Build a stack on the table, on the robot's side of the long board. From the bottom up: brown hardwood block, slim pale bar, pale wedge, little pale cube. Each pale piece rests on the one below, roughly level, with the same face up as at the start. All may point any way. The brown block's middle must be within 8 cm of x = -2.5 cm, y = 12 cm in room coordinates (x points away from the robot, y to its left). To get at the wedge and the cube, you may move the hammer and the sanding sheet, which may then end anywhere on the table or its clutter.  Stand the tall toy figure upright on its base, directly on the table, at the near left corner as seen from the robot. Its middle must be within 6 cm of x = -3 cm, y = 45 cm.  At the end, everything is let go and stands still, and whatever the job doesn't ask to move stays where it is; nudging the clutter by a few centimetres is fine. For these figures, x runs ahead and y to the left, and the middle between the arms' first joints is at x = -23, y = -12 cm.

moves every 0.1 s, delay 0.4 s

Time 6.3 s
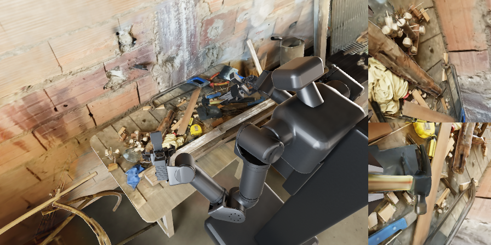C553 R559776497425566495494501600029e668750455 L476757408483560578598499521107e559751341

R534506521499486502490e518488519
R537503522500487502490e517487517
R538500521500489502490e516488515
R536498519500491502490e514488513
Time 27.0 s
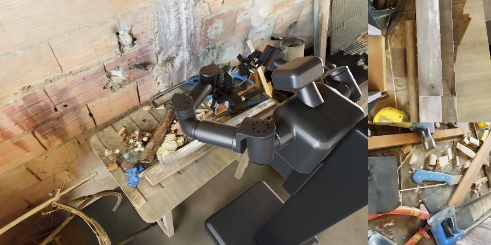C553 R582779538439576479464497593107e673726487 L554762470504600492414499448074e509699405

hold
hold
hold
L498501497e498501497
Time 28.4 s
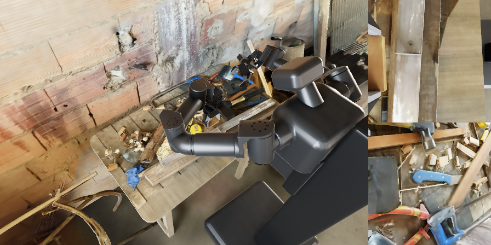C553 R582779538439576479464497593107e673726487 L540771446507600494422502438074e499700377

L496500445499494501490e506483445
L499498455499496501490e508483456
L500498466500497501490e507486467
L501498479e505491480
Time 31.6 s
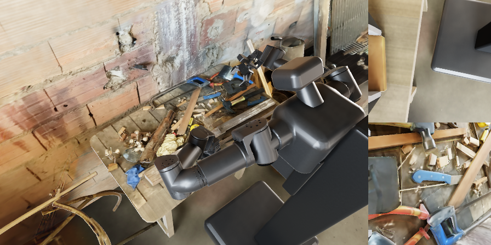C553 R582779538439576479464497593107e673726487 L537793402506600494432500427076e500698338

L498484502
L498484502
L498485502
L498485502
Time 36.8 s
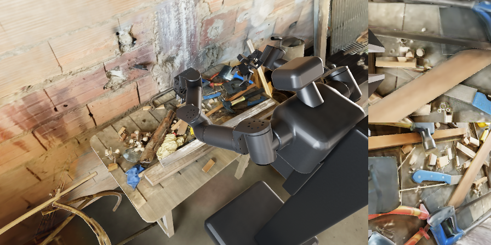C553 R582779538439576479464497593107e673726487 L500781503492598519566520428031e524716412

L501510501
L500512502
L500513502
L501509502
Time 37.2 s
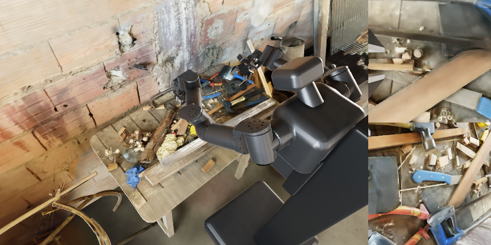C553 R582779538439576479464497593107e673726487 L500787504492598520566520427031e527716414

L501505501
L500502501500500500479e499495502
L500501500500500500479e498495501
L496499499499500502486
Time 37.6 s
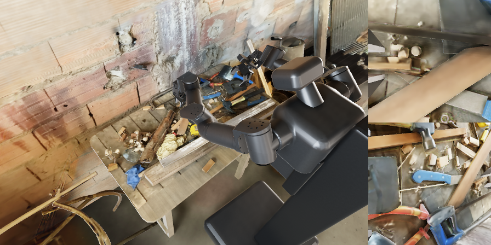C553 R582779538439576479464497593107e673726487 L499791505492598519566520427031e529716416

L498500499500500501493
L500500500500500500493
L500501499500500500493
L500495499
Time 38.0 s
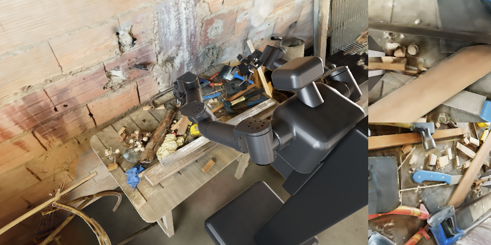C553 R582779538439576479464497593107e673726487 L499792505492598519566520427017e529715417

L501488500
L500485500
L499484501
L498484500
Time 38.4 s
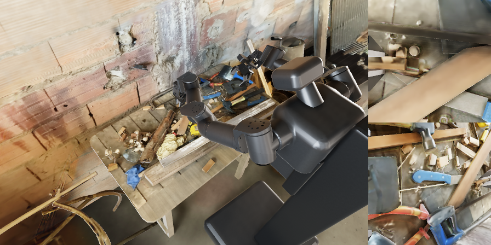C553 R582779538439576479464497593107e673726487 L500791505492598519566520427017e528715416

L498484500
L498484501
L499489501
L499495501
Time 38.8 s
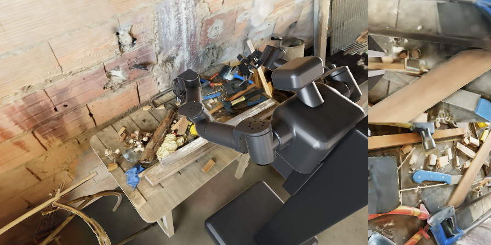C553 R582779538439576479464497593107e673726487 L500785505492598519566519427017e526714415

hold
hold
hold
L498499499500501500490e498499499
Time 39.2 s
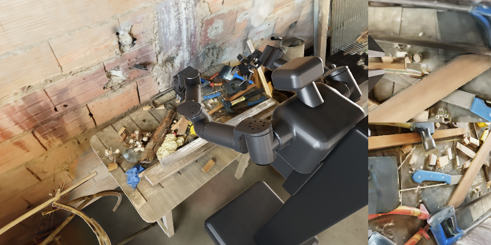C553 R582779538439576479464497593107e673726487 L500781505492598520566520427017e524713414

L494498497501504501490e493500494
L490496495502508502490e487501486
L486496490503511503490e481502479
L484496484503514504490e476502471
L484496478503517505490e472501464
L486495471503519506490e471499457
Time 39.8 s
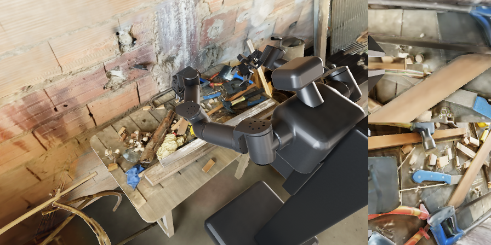C553 R582779538439576479464497593107e673726487 L498780505492597522561522424017e521713410

L491494463502521506490e470496450
L497495454501524506490e472493445
L505496445500526505490e475489440
L513497437499526504490e479485437
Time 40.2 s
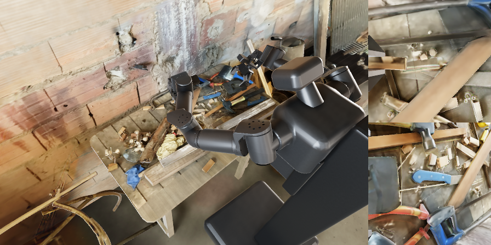C553 R582779538439576479464497593107e673726487 L492777497492595529539530413017e511712397

L521497430497527504490e484482436
L529497424496527503490e489478437
L535496420495526501490e495475438
L539495418494526500490e500473442
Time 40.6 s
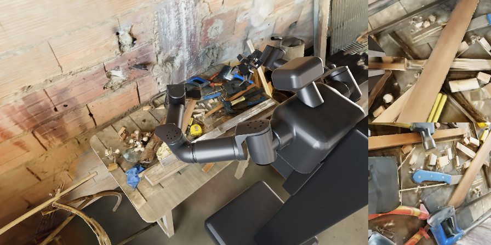C553 R582779538439576479464497593107e673726487 L495774477496595532502532405017e501708374

L542494419494524499490e504472447
L542494423493522498490e507472453
L541493429493520497490e509474460
L536491438494516497490e510476466
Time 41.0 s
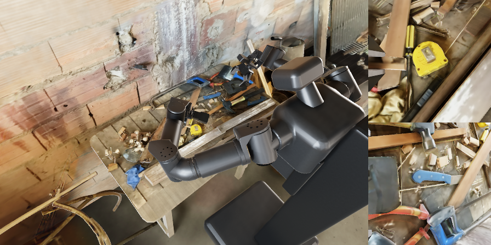C553 R582779538439576479464497593107e673726487 L510772445506596526463526411017e498699350

L531491448495513497490e510479472
L523493463497510497490e508485480
L513495479498505499490e505491489
L505498491e502496495
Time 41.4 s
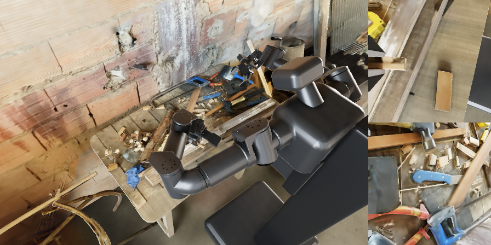C553 R582779538439576479464497593107e673726487 L526769417515598514440520423017e500689334

L502499498
hold
hold
hold
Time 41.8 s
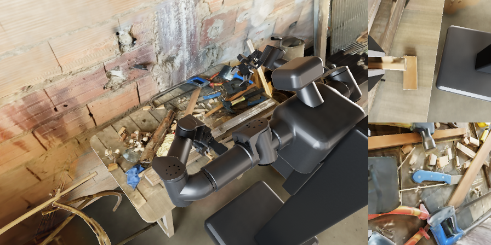C553 R582779538439576479464497593107e673726487 L533767406518598509434519428017e503684327

L502506499
L502512498
L504515496
L503515496
L503515496
L503515497
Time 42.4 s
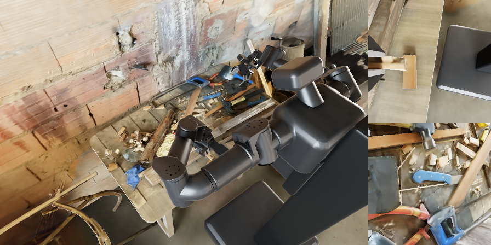C553 R582779538439576479464497593107e673726487 L533769406517598510433519428017e503685327

L503515497
L503515496
L503516496
L503516496
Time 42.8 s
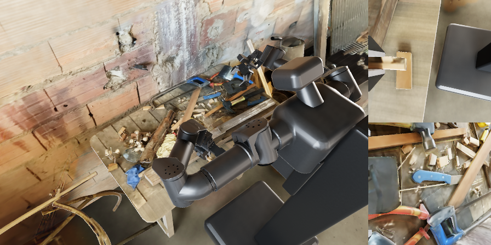C553 R582779538439576479464497593107e673726487 L534775405517598509433519428017e503686328

L503515497
L503515497
L502515497
L501515498
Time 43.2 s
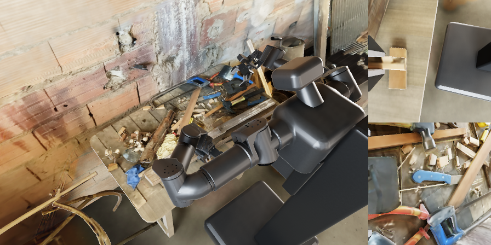C553 R582779538439576479464497593107e673726487 L535781404518598510433519428017e502688329

L500511499
L501506499
L501503500500500499515
L500502500500500499515
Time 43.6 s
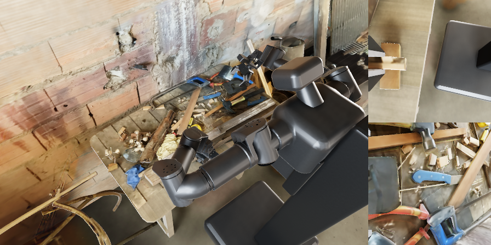C553 R582779538439576479464497593107e673726487 L535786403518598509433519428017e502690330

L499495499500500500512
L498489498
L497485499
L496485499
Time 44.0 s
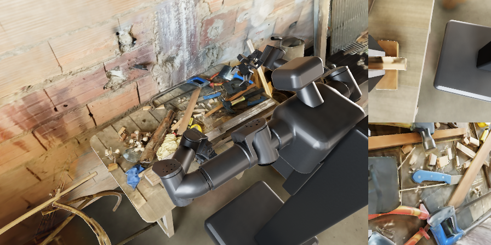C553 R582779538439576479464497593107e673726487 L535788403518598509434519428028e502690330

L497485499
L496485499
L496484500
L497487500
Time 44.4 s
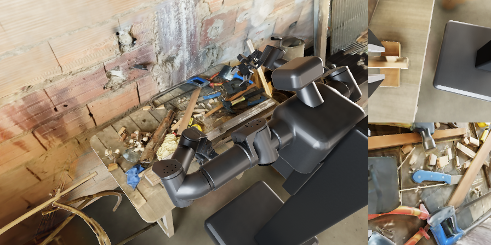C553 R582779538439576479464497593107e673726487 L534783402518598509434519428031e503688329

L498488501501501500495
L499486500500501500495
L499485501
L500484501
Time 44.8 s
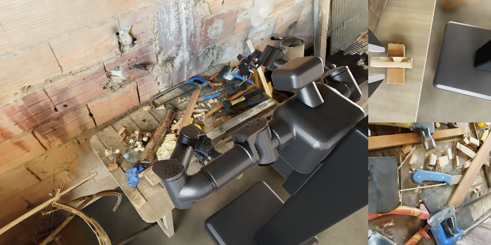C553 R582779538439576479464497593107e673726487 L533778402518598509434519428031e503685327

L499484501
L499487501
L499493501
L500497500
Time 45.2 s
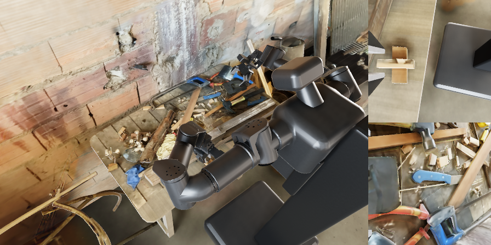C553 R582779538439576479464497593107e673726487 L533772402519598509433519428027e504683325

hold
hold
hold
L497500504501499500500e499501502
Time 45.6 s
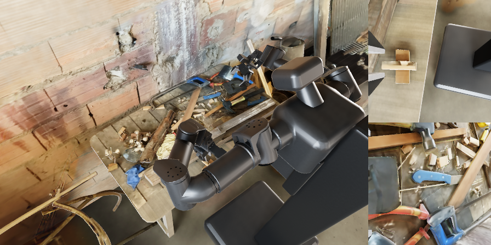C553 R582779538439576479464497593107e673726487 L533769402518598509433519428027e504682325

L488503515501497502500e496506508
L477506531501494504500e491515518
L469507547503491504500e488522528
L464507560504488504500e487528536
L464507568503485504500e489533544
L468505575503482501500e492537551
